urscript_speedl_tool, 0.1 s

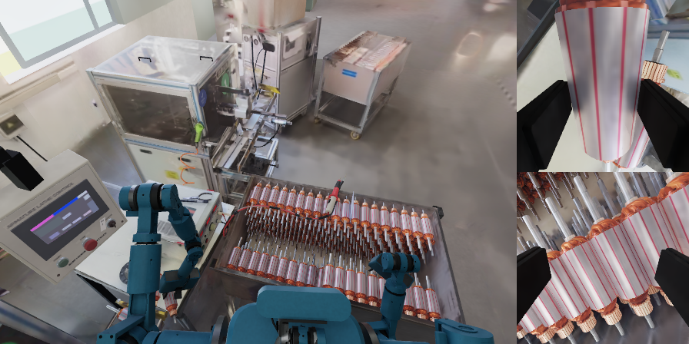R 496 1130 479, 1 96 27, 71 19 -68, 72. L -392 1150 416, -48 86 -17, -79 -51 -34, 46. Camera 1202, -1 71 70, 100 2 0

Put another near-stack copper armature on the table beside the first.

speedl(in_tool([0.000, 0.000, 0.000, 0.00, 0.00, 0.00]), a=5) # right
rq_move(0) # right
speedl(in_tool([0.001, -0.018, 0.003, 0.00, 0.00, 0.00]), a=5) # left
rq_move(255) # left
